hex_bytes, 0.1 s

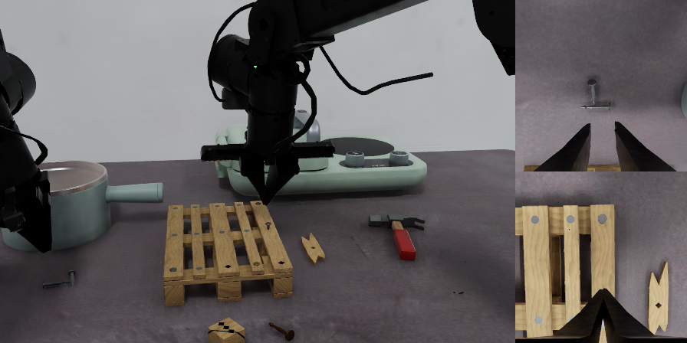R 10 240 640, -5 95 32, 99 1 14, 0. L -250 253 534, 19 96 21, -36 -13 92, 18. Camera 315, 0 30 95, 100 0 0

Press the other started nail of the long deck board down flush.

7AF7FB81780A8057FBFFF800800800800800800CC6
